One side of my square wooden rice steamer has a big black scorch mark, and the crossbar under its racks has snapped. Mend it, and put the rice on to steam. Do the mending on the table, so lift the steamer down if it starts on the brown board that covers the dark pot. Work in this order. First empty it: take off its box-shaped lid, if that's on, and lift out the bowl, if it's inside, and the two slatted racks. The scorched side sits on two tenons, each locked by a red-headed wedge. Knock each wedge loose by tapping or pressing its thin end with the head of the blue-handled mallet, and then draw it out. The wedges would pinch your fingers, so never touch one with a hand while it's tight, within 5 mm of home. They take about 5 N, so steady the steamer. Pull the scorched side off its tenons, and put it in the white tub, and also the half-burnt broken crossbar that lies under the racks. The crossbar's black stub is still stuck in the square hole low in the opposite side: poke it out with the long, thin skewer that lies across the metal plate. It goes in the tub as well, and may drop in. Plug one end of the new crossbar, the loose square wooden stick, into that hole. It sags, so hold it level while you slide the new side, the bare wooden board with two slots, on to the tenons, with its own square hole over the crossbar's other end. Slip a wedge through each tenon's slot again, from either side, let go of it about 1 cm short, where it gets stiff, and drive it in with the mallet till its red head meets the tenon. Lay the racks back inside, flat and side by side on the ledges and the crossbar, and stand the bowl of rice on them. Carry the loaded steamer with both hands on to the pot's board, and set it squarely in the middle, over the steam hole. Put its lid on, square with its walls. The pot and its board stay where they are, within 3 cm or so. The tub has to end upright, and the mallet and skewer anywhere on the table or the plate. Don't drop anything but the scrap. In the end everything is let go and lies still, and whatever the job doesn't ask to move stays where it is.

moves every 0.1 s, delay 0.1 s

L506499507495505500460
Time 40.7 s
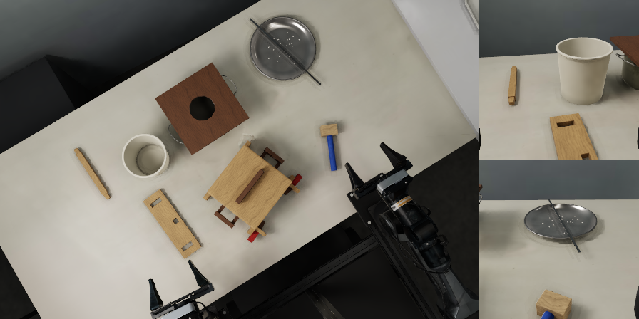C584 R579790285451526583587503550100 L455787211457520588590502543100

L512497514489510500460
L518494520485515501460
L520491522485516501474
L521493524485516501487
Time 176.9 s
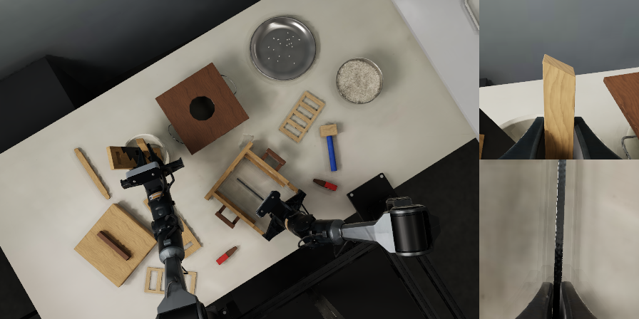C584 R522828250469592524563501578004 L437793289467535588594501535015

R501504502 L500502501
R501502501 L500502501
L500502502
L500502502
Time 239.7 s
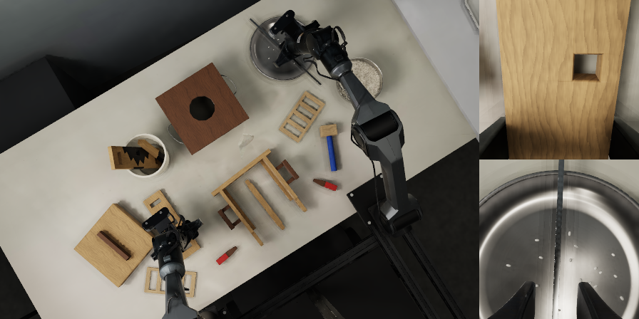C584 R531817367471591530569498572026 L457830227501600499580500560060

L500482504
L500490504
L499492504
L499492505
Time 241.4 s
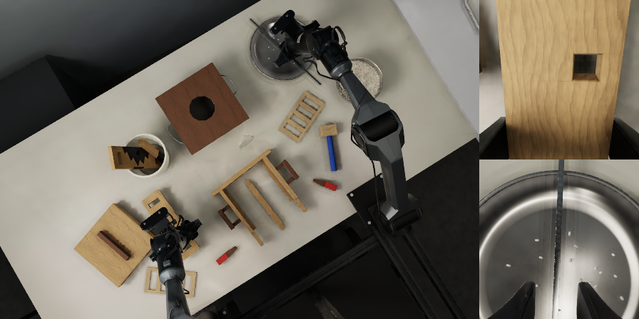C584 R531817367471591530569498572026 L457825228501600499580499560060

hold
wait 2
L507492499500508504490
L514485498500515508490
L518480497500519511490
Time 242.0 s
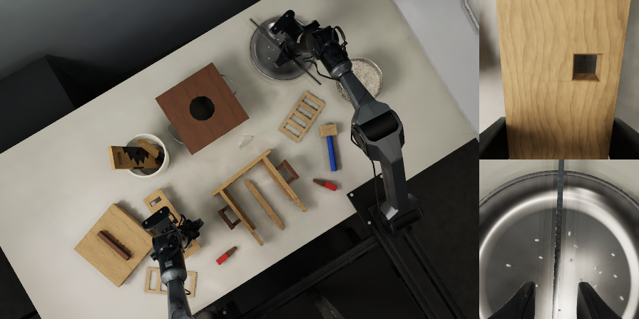C584 R531817367471591530569498572026 L459823228499600501582500557060

L518480495499520512490
L517481494499520513490
L516481495499520513490
L515481497499520513490
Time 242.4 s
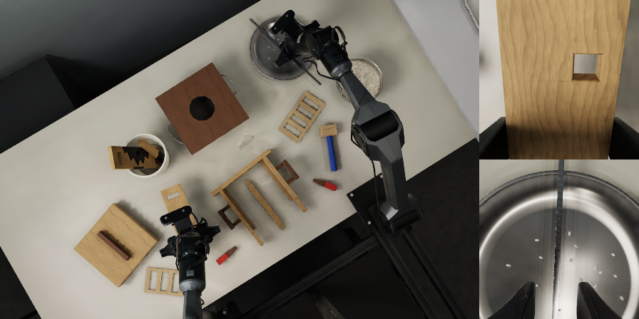C584 R531817367471591530569498572026 L465816229487599504593511536060

L515480499499520513490
L515479503500520513490
L514479505502520513490
L514480506503520513490
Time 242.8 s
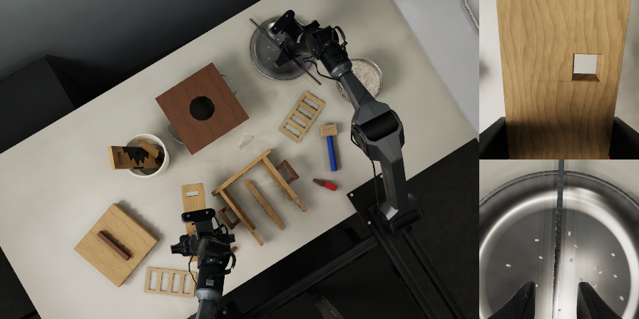C584 R531817367471591530569498572026 L471809228475597508596524513060

L513481506503520513490
L513483506503520513490
L513484506503520513490
R500493487498498501524 L511487506504518511490
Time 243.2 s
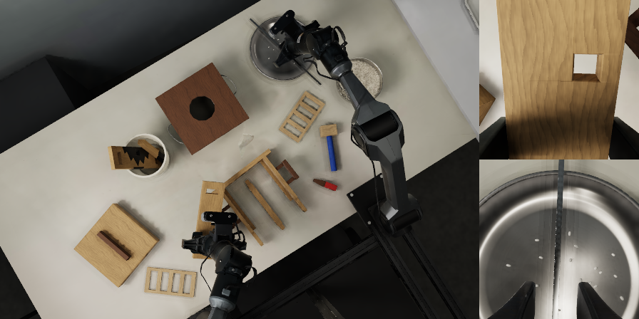C584 R531817367471591530569498572026 L477804230465592518593536491060

R499486473497496503524 L509489505504515510490
R498480464496495504512 L507491505504514509490
R496483474498495503500 L503495502502509507490
R495485473498495503500 L502497501502509507490
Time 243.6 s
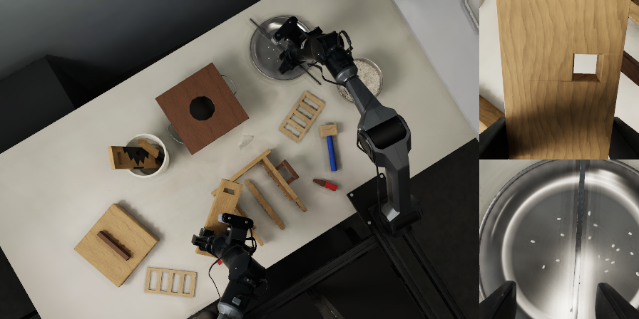C584 R532813359469592525567502574050 L481800232462588529586545477060

R497487467497495503500 L503498501501510508490
R498486460496494504500 L505497501502513508490
R497488472498496503500 L503498501502509507490
R497488472499496503500 L503498501502510507490
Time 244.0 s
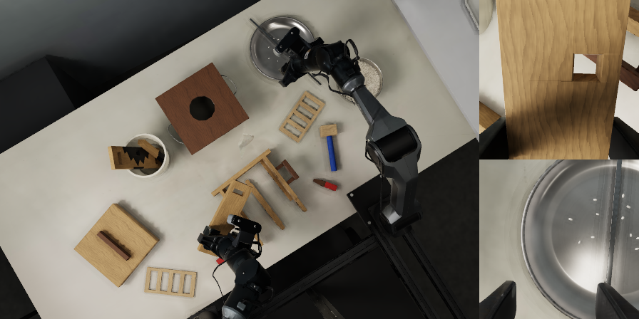C584 R532808349465591520563507577050 L484798233460585535580551469060

R498488467498495503500 L505497502502511508490
R498486461498494504500 L506496502502513509490
R497489472499496504500 L503498502502510507490
R497488472499496504500 L503498501502510507490
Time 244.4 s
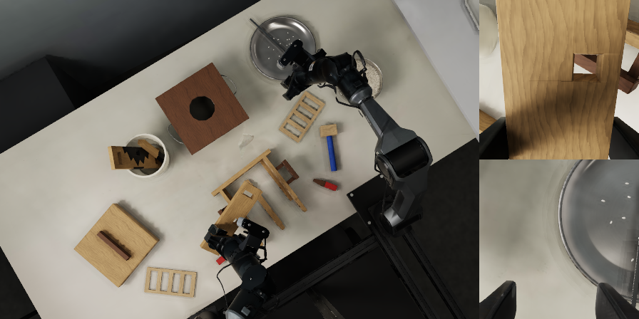C584 R532804338462591516560511580050 L487797234460581542573557461060

R497487468498496504500 L505497502502511508490
R498485462498495505500 L508496503503514509490
R498488472498496504500 L504497502502510507490
R498488470498495504500 L504497502502510507490
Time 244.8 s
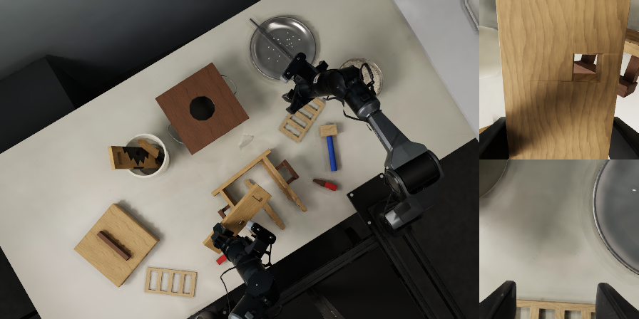C584 R532799328458589514556514581050 L489796234460577549564562455060

R498487465497495504500 L506497503502512508490
R499485458496494504500 L508496504503514509490
R498489469497495503500 L505497503502510507490
R499490468497495503500 L506497503503511507490
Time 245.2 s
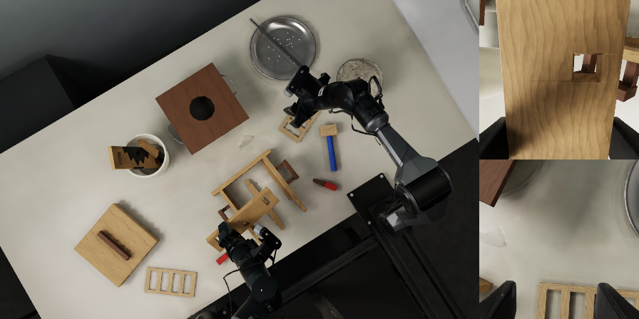C584 R533794318453588510552518583050 L492794235462574556554567449060

R500490464497495504500 L508497504503512508490
R501488457496494505500 L510496504503514509490
R500491468497495504500 L507497504503511506490
R500492467497495504500 L508498504503511506490
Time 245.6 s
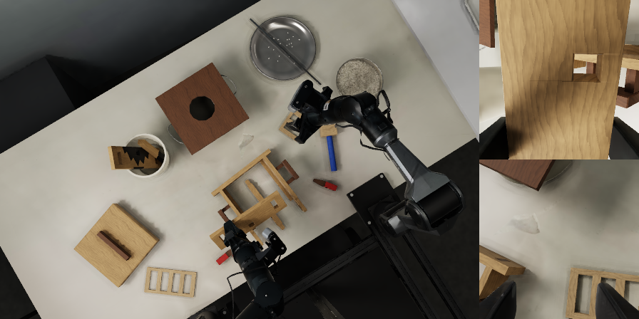C584 R533790307449586506548522585050 L495792236464569562544572445060

R502493463497494504500 L509498504503512507490
R503492456496493505500 L511497504503514508490
R501494467497494503500 L508499504503511507490
R501494467497495504500 L508499504503512507490
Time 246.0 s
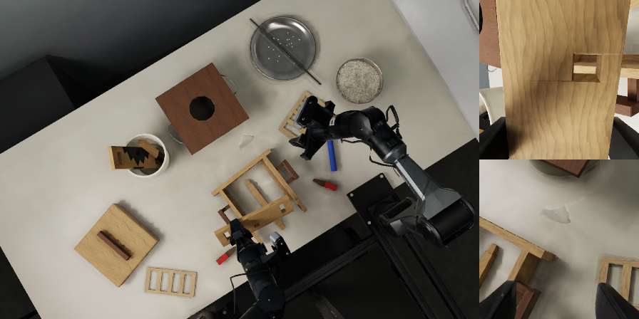C584 R534786296445584502542526587050 L498791237468566568533575443060

R502493463497495504500 L509499504503513507490
R503491457496494505500 L511498504503515508490
R501493468497495504500 L508499503503511506490
R502492467497495504500 L508499503503511506490
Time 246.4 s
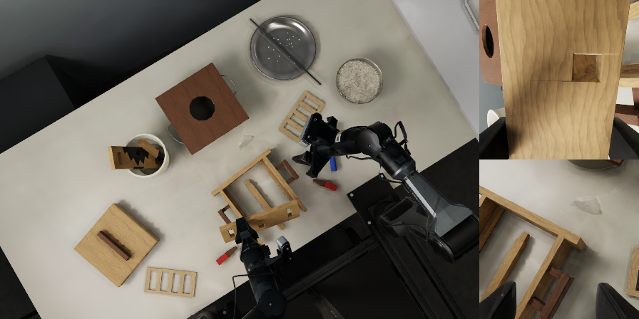C584 R536784285442581498537529588050 L501790238473562574521579442060

R502490463497495505500 L509499503503512507490
R503488458496494506500 L511498503504515508490
R502491468496496505500 L508499502503511506490
R503491468496496505500 L509499502503511506490
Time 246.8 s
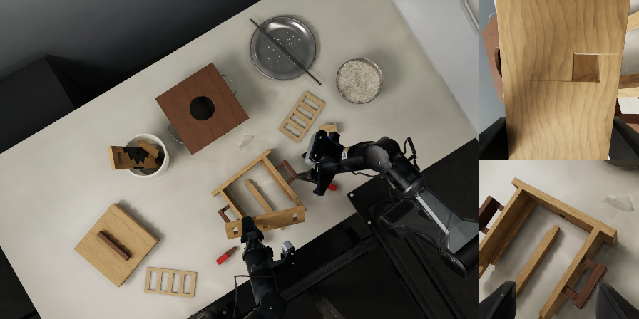C584 R537780274438578494530532590050 L504790239479558579509581443060

R504490464496495505500 L511499502503512507490
R505487458495494506500 L513499502504515508490
R503491468495496504500 L509500502503511507490
R504495467495495504500 L510499502503511507490
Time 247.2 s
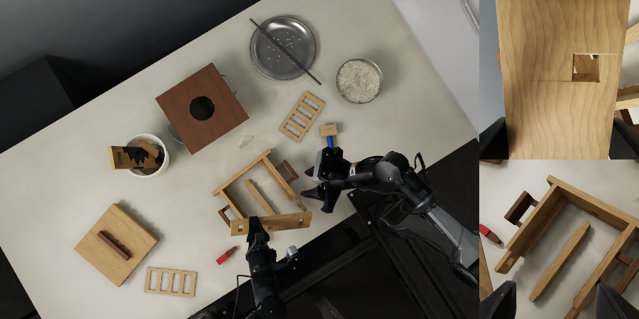C584 R539776263433574489524535591050 L507789240485554583498583445060

R506497463495494505500 L511498501503512507490
R507497459494492506500 L512499501504514508490
R505498468495494505500 L509499501503511507490
R504505475495494504500 L509500500503510506490
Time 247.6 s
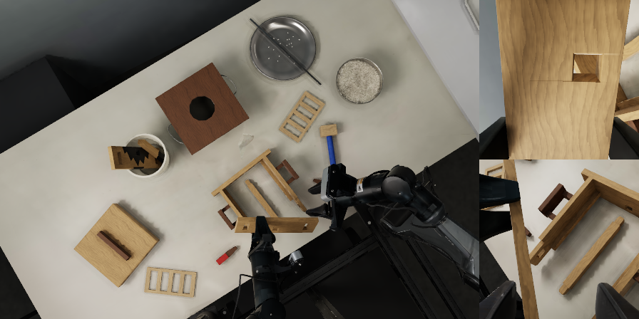C584 R541775252430570482516540590050 L511788240492551586487585448060

R503511480496495503500 L508500500502509505490
R502513482497495503500 L507500500502508505490
R501511486498495503500 L506500500502507505490
R500508490498496503500 L505501500502506505490
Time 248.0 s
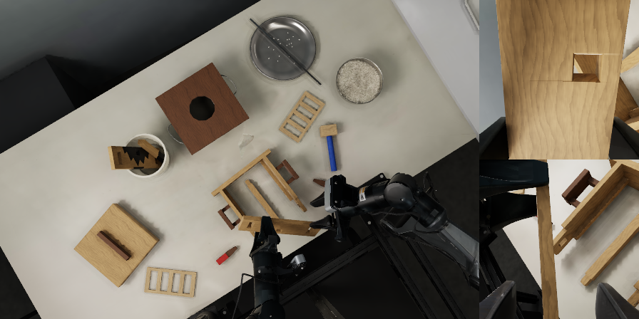C584 R543778245430567475510544589050 L513787240497549587480585452060

R499506492499497503500 L504501499502505504490
R499505493499498502500 L503501499502505504490
R499505494 L503501499501505503490
R499505494499498502500 L503501500501504503490
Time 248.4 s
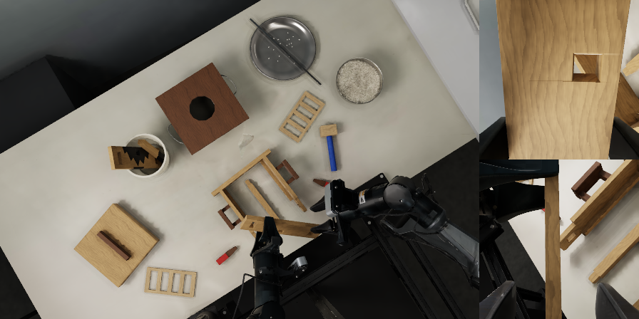C584 R544781242430566472507545589050 L515787240500547588475585454060

R499505494499498502500 L503501500501504503490
R499502496 L502502500501503503490
R498500498 L501502500501503503490
R498499499 L500503499500502503490
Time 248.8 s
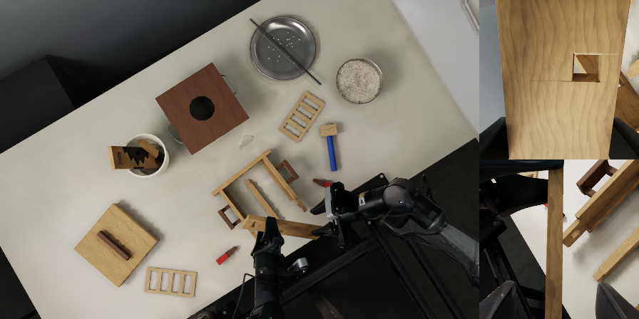C584 R544782240430565471505546589050 L516786241502547588473585455060

R498500499 L500503499
R498500499 L500503500
R498500499 L500503500
R498499500 L499503500
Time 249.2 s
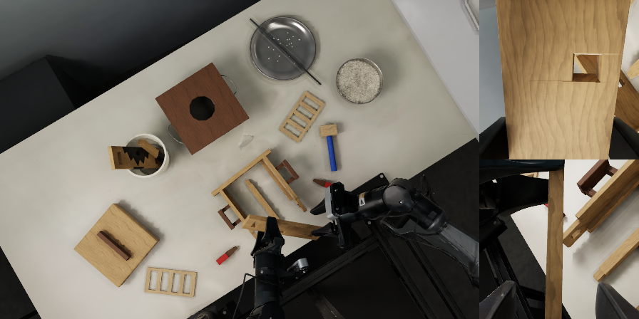C584 R544782240430565471505546589050 L516786240502547588472585456060

R498499500 L499503500
R498499500 L499503500
R498499499 L499503500
R498499499 L499503500
R498499500 L499503500
R498499500
R498499500
R498499500
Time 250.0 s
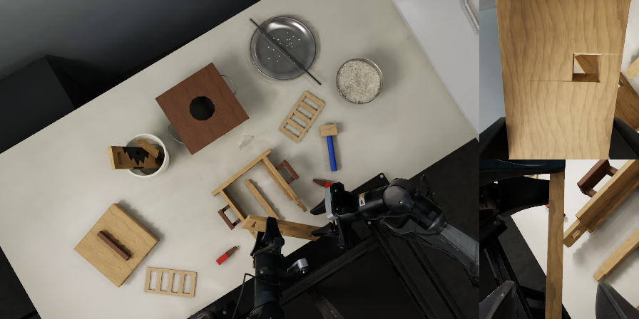C584 R544782240430565471505546589050 L516787240502547588471585456060

R490506496499499501486
R483511494500499501486
R480514493500500501493
R482514496
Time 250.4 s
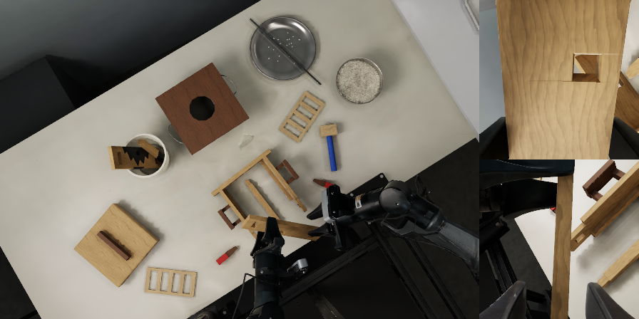C584 R541784238429564470503545589037 L516787240503547588471585456060

R485512497
R488510498
R490509498
R491508498
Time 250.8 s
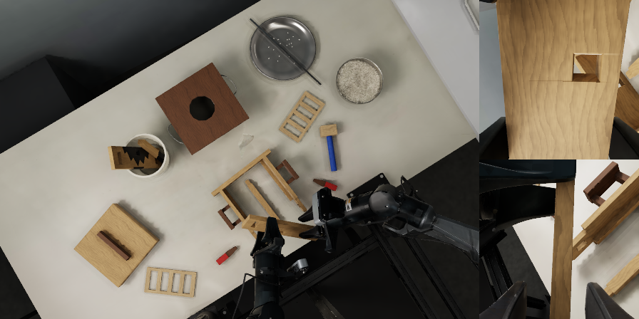C584 R537787237428563470503545589037 L516787240503547588471585456060

R492508498
R492508498
R493509498
R495507499
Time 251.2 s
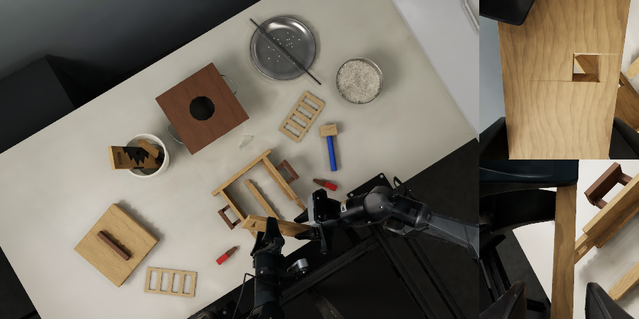C584 R534789236428563470503546589037 L516787240502547588471585456060

R497505500
R498504500500500498471
R499503500500499498471
R499503500499500499485
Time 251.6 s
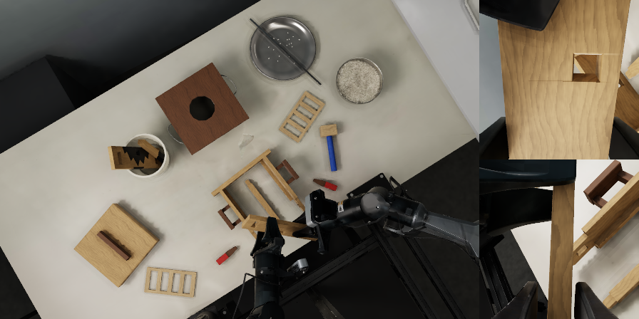C584 R533790236429564470504546589017 L516787240502547588471585456060

R499502500
R499502500
R499502500
R499502500
R499502500
R499502500
R499502500
hold
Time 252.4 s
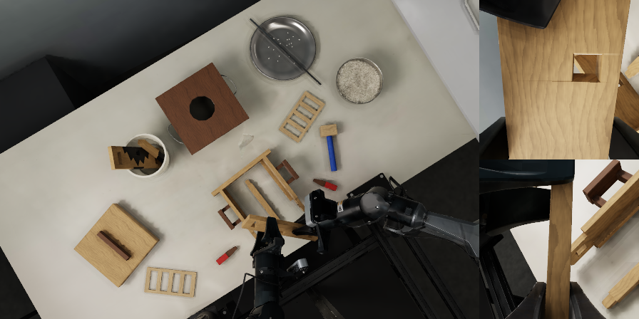C584 R533790236429564470504546589012 L516787240502547588470585456060

hold
hold
L500499500500500499527
L500499500501500499527
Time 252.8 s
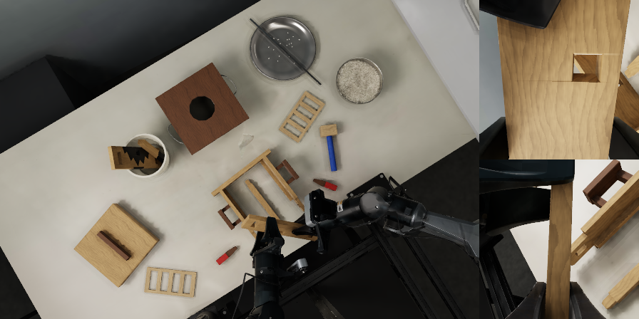C584 R533790236429564470504546589012 L515787240502547588470585456064

L501499500500500499517
hold
hold
hold
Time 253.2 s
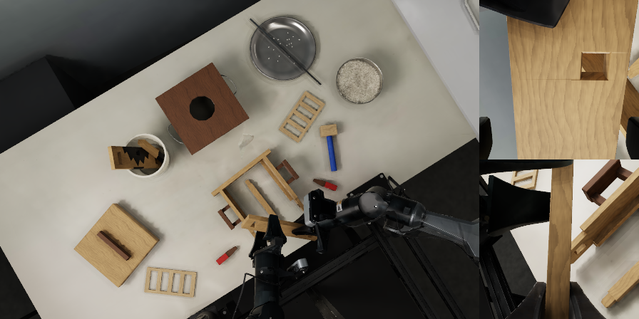C584 R533791236429564470504546589012 L516787241503546589470585456085

hold
L499493486499499499500
L497487473499497498500
L496485472499497497500
R506506500505494499490 L491490483497491493460
R512514501511489498490 L489495494496486489460
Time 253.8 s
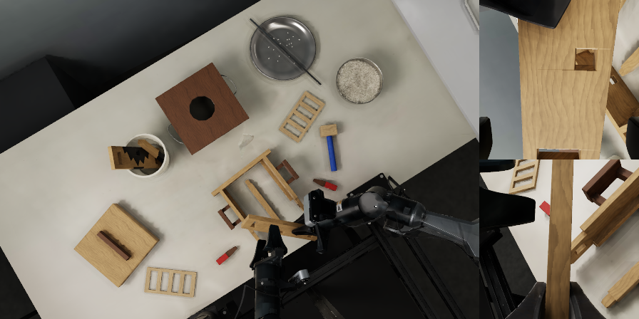C584 R533791236430564470504546589012 L516784234502548588473585455078

R517520501515484497490 L489500502494482486472
R520524502516482496490 L489503507494481485490
R521525503516481496490 L489508510493480485500
R522525504515480495490 L489510512493480486500
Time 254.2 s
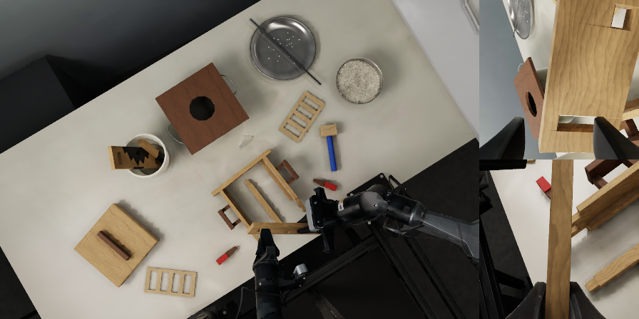C584 R538796237435570469490532594012 L513783234495553585494585447042

R523524505515480495490 L491512512493481485500
R523524506514480495490 L492513513493482485500
R525524503514478495490 L491513514493481485500
R528526499514475494490 L488512515494480485500
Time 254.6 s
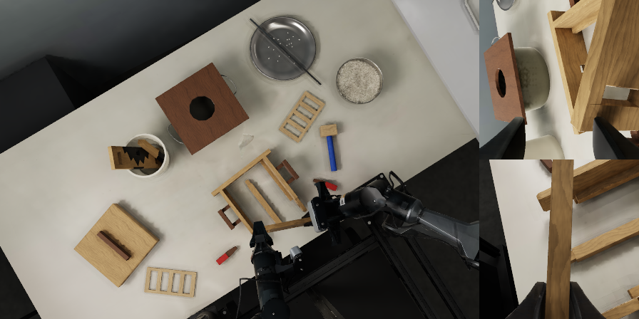C584 R542802241442576472477517596012 L511788238487561578519579442042

R529529493513472493490 L485510514495480486500
R532533488513468491490 L481507515496479486500
R528537481512464490490 L479504515497477487500
R526541475512461488490 L477502516498476487500
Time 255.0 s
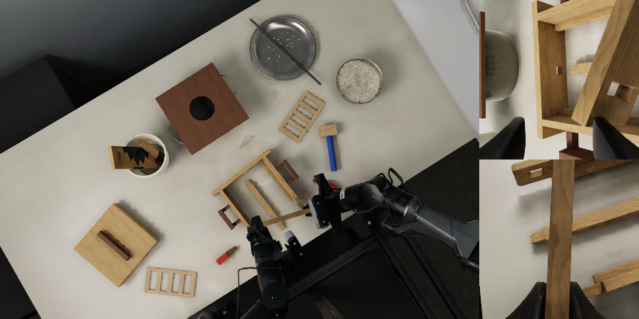C584 R544806248444581481469501595012 L511793240487571569544567440042

R527536470507464488490 L477499517500476487500
R531528466503468488490 L480495519502476486500
R534523464500470489490 L485494521503476486500
R535521461498470489490 L487497522503476486500
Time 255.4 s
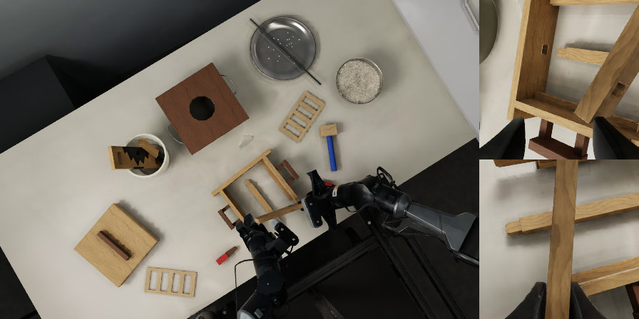C584 R541811252446583487465492593012 L507799241483578560565555448042

R536521458497469488490 L490502523502476486500
R536519457497469488490 L493506525502477486500
R536519457496469488490 L497512525500477486500
R535519456496468489490 L500518525499478486500
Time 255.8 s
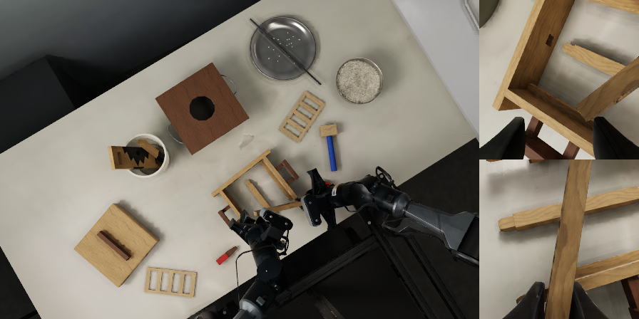C584 R541811253447584489467491594015 L506802245480582554583543465042

R535519455497466489490 L504523525499478485500
R534518453497465490490 L507525526499479484500
R534518452497464490490 L510523527499480483500
R535518450496463489490 L513518529501481482500
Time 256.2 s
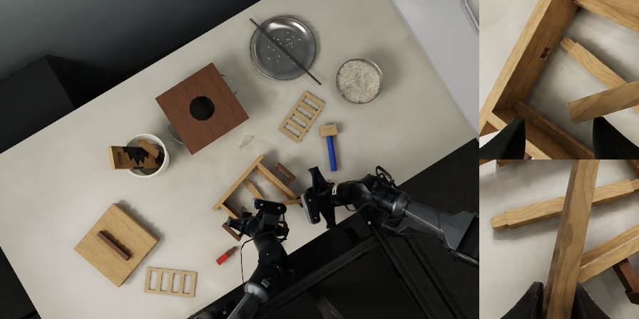C584 R541812254447584491470491595016 L506809247478587543594531485042

R535518449496463489490 L514511531503481481500
R535518449496463489490 L514505535505480480500
R535518449496463489490 L513499538506480481500
R535518448496463489490 L513494541507480481500
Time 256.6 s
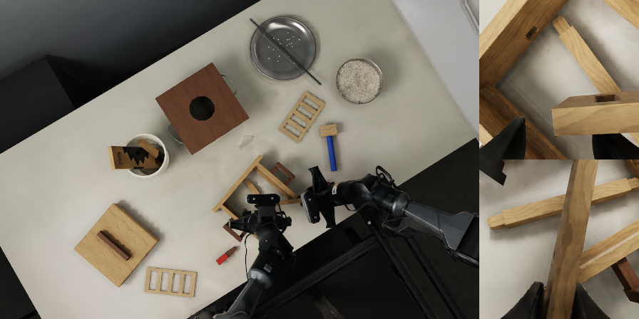C584 R541812255447584491471491595016 L508815246480593530598519505042

R536518448496463489490 L511492543507479482500
R536518448495463489490 L509491545507479483500
R535518448495463489490 L506494546506478484500
R535518446495462489490 L504496548505476485500
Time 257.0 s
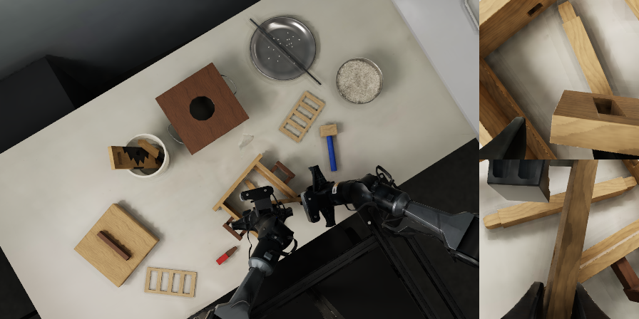C584 R541812256447584493472490595016 L510816246484597518596512525041

R535518444495461489490 L501498548505476486500
R535518443495460489490 L499501550507477488500
R536518443495460489490 L497503552509479489500
R536518442495459489490 L495505554510479490500
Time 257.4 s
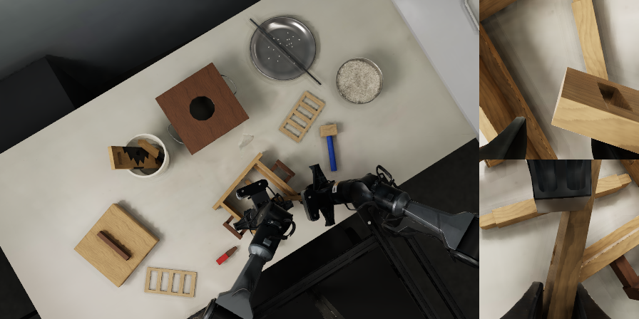C584 R541812256446584494474491596016 L512816245488599501591511540040

R536518442495459489490 L493508555510479491500
R535518442495459489490 L491511557510479492500
R536518442495459489490 L490512558513481493500
R536518442495458489490 L489512558516484495500
